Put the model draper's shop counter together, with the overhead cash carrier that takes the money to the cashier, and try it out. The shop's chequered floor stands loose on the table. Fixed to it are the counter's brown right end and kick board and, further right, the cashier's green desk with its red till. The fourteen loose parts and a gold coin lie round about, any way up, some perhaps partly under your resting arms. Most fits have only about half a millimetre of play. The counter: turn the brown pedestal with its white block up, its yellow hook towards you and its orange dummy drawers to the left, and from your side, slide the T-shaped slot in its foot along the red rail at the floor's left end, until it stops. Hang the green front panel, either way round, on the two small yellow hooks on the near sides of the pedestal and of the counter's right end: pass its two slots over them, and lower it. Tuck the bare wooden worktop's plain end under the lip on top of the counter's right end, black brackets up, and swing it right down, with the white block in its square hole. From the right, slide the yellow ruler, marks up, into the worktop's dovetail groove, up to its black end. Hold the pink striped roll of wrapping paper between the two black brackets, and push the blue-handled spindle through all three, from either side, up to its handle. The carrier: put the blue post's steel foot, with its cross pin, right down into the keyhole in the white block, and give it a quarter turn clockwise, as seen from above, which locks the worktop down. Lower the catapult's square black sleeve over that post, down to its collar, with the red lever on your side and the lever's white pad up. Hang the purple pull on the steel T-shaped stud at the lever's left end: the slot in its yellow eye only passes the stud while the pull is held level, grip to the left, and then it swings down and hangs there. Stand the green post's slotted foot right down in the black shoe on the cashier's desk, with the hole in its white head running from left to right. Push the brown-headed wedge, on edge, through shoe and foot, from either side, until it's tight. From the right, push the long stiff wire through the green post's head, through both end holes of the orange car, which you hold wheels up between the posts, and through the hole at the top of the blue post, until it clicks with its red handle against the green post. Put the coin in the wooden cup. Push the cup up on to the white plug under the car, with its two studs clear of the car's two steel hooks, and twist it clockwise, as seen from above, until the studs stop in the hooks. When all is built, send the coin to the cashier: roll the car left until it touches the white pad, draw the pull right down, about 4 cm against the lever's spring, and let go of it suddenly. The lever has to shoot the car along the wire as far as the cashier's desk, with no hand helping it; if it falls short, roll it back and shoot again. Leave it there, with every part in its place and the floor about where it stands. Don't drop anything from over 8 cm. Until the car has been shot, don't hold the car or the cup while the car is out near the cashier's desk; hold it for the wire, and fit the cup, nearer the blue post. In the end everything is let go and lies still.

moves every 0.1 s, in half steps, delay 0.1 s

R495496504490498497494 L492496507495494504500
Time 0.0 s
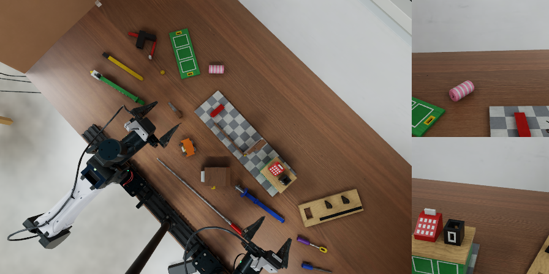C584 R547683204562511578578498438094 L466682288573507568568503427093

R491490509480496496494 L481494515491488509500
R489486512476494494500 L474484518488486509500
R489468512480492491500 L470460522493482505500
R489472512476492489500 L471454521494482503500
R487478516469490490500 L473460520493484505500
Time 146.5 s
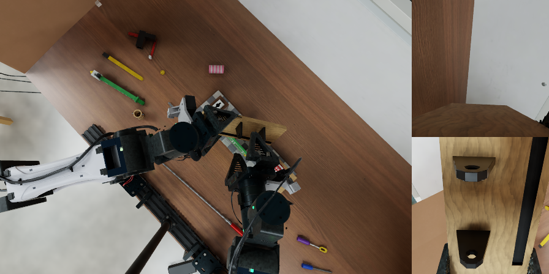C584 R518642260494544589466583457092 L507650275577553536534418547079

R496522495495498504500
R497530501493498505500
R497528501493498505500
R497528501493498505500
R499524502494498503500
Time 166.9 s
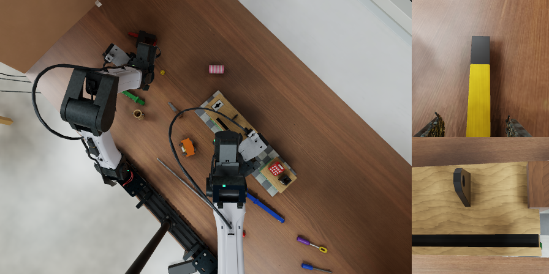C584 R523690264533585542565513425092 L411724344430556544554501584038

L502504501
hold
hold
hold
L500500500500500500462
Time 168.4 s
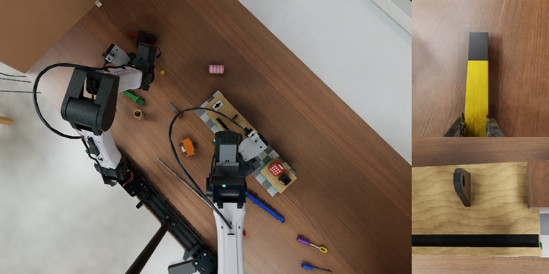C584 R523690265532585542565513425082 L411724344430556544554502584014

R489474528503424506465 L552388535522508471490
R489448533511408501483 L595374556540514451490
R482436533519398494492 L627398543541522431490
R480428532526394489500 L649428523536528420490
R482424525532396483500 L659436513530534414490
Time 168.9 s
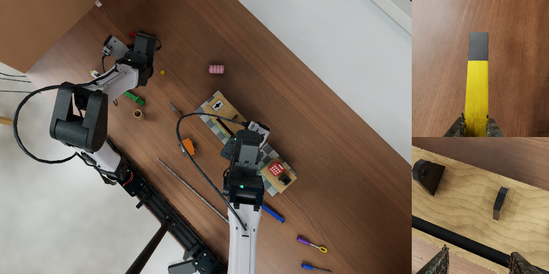C584 R523688269509585551590515459037 L422710348446564555559482579014

R483416523538398480500 L663436506528536410490
R485408519545400476500 L668428495523540410490
R487402516551402473500 L671422486519544410490
R489400508557406470500 L671414470515548413490
R491398504562410470500 L670408458512550415490
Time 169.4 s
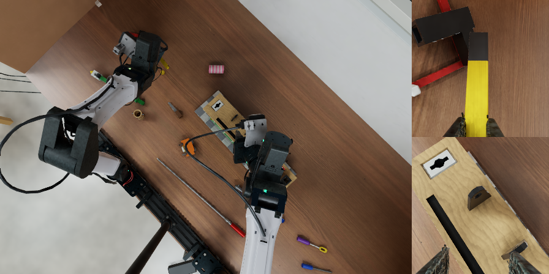C584 R524680274483576563598508517037 L450699349497568573553439559014

R492396498565414467500 L664402441507554420490
R492390493570416463500 L657398428503556422490
R491390486574420460500 L645394412501560426490
R493390483576424459500 L638390400500562429490
R494388477579430459500 L623388385497566435490
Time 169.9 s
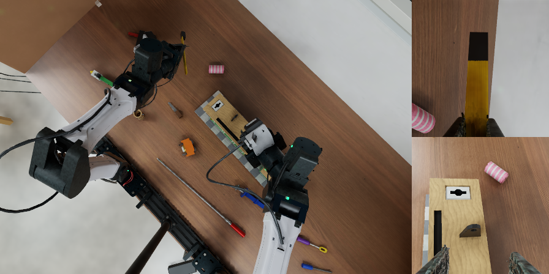C584 R527667275460556573575475561037 L480682339554550568532413539014

R496388473583434456500 L614388373497568439490
R499406472582438458500 L597388362495570443490
R501420473581440460500 L587388351494574447490
R501418469581444460500 L568392341494576452490
R501416464584446459500 L556396333494578456490
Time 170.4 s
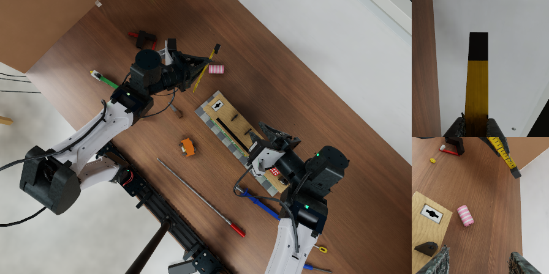C584 R530654273444534576541432560037 L498664318589524539513405529014

R505424466582454458500 L536402324493580462490
R507432470579460459500 L523408319493582467490
R485454485561466467500 L504414320497582471490
R466470500543472475500 L490422320497582476490
R471484503526480485500 L484446362501564485490
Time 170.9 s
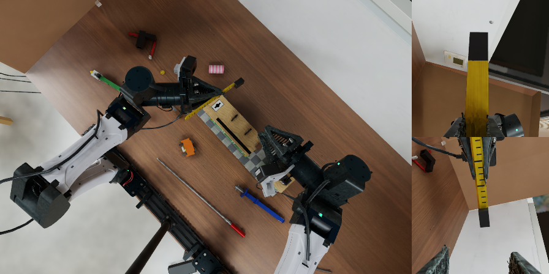C584 R531644271435517574513406533037 L503649293600505499505403526014

R478492502515486492500 L481466401503546490490
R485492499509490496500 L486482442503528495490
R488492496507492499500 L490486460502520496490
R488492496504492500500 L492486468502514496490
R488496496504492502500 L494486474502510496490
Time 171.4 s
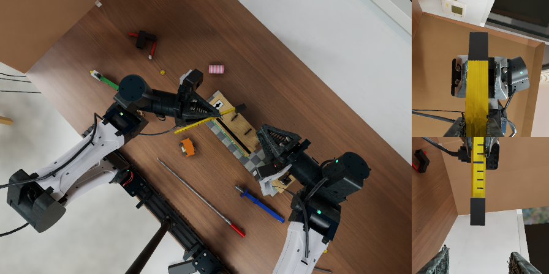C584 R529643271433515572506404526037 L502645281598500478505403524014

R490496497504494502500 L494486477502508496490
R494498499 L494486478502508496490
L495486479502506496490
R498504499 L497490485
R500506500 L499496493
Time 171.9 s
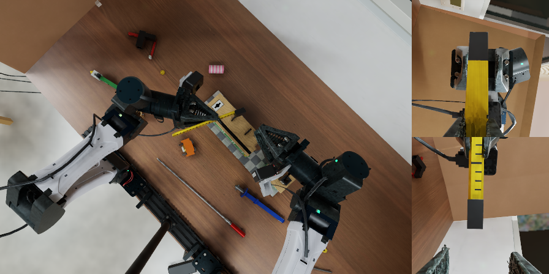C584 R528642271430513570505403524037 L501644278597498475504403523014

R500506500
R500506500
R500506500
R501506498
R501506498
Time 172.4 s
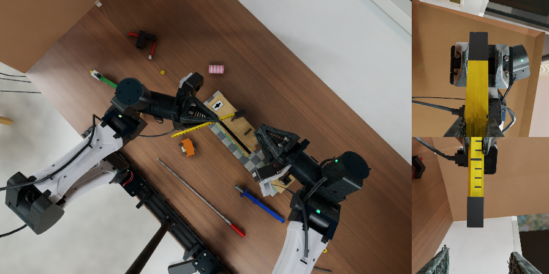C584 R528641271430513570506403524037 L501643277597498475504403523014

R500506500
hold
hold
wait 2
R483504514496508500500
R466508525491516500500
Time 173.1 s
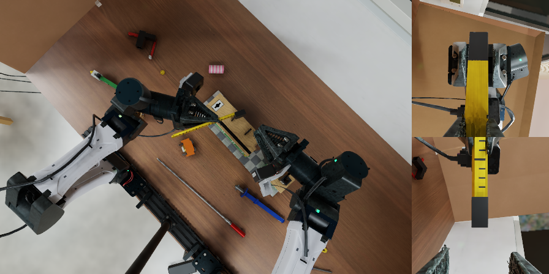C584 R527642272430513570506403524037 L501643277597498475504403523014

R461518534485514503500
R472512530487512502500
R486504526496510500500
R493510526496508500500
R484498525501502498500
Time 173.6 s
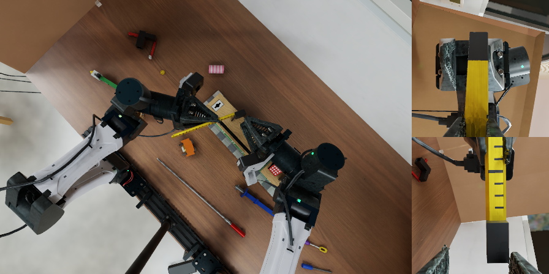C584 R520646277432516571508404529037 L501643277597498475504403523014

R479480527510498494500
R486476522510498494500
R489478517507500495500 L498500495
R492480514506502497500 L498500492502506501490
R493482512505502496500 L498500492502506501490
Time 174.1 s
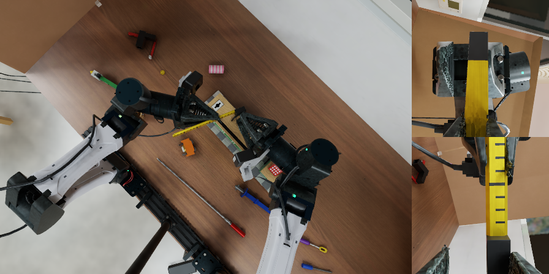C584 R518646279431515571507404527037 L501643279597498478503403524014

R493482512505502496500 L498500492502506501490
R501484510505502496500
R508486507504504497500 L501498503
R507492504 L502496505
R505498503 L502496505
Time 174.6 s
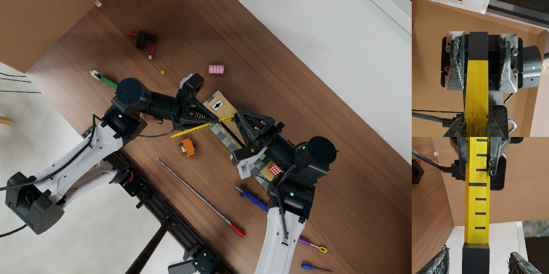C584 R516644280431515571505403525037 L501644277596499473505403523014

R504496502 L502494505
R504498500 L502494505
L502494505
L500494504
L501494503
L501494503
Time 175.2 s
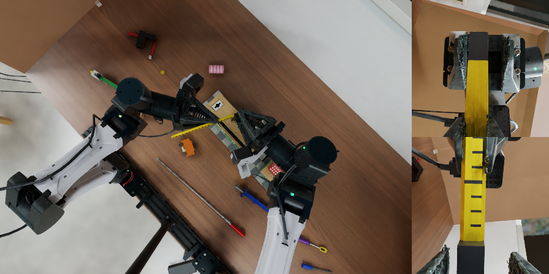C584 R517644281431515571505403525037 L501644277596499473505403523014

L501494503
L499494502
L500494500
L500496500
hold
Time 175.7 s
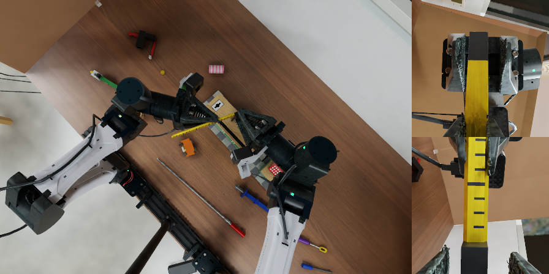C584 R517644281431515571505403525037 L501644277597499474505403523014

hold
hold
R498500499500500500463
R498500499500500500463
R498498499500500500487
R500500500500500500487
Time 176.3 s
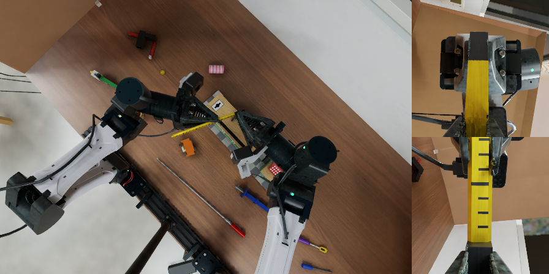C584 R517644281431515571505403525013 L501643277597499475505403523014

R500498500500500500487
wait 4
R498500499 L500500500500500500516
R496500500 L500500500500500500516
L500500500500500500513
hold
L469500504497504501500
L440502506494510503500
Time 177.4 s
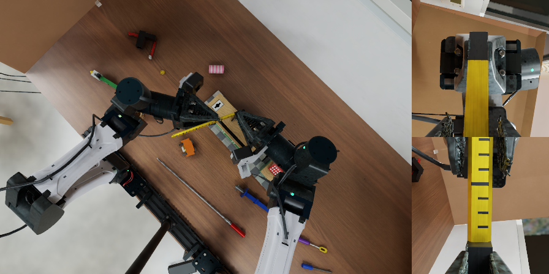C584 R517644281431515571505403525013 L501643277597498474504403523028

L421504516494504503500
L419514520494502503500
L469540536495486502500
L520562552493470501500
L573588555494456503500
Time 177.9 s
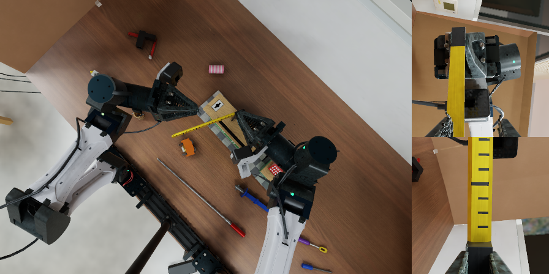C584 R517644281432515571505403525013 L490640283598496479500402519028

L606602557497444505500
R543502484492516498490 L613614538503438511500
R587504470484534496490 L607624528508434515500
R625524454471550496490 L588632509514434524500
R647536443463560493490 L573642496517434532500
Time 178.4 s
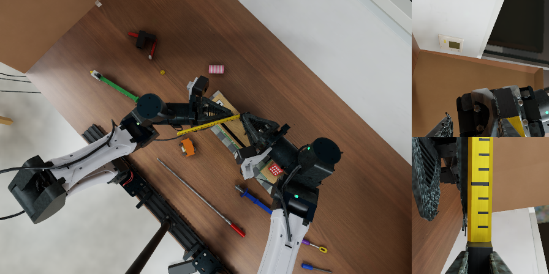C584 R526648278441523577512408537013 L514658281600499503499401517028

R639556432456560497490 L548644478526434537500
R633572426451558498490 L529644468533436540500
R625596415444554502490 L498644458542436545500
R622610409439552503490 L474640452550436547500
R607606394437550507490 L443628442558440547500
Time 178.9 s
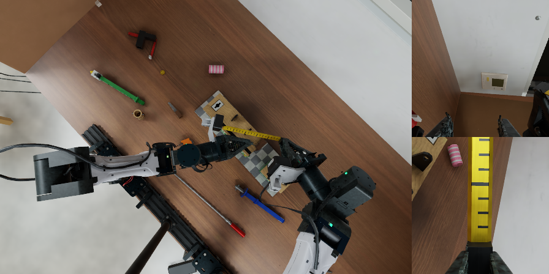C584 R552665262470554579536430561013 L525681262594515529516401499028

R597604384436552513490 L421618439565444549500
R582602374433548514490 L417592444556460539500
R570606365431546518490 L422568451547474530500
R553606360430542521490 L441544487531482519500
R539604355428540525490 L459534509522484514500
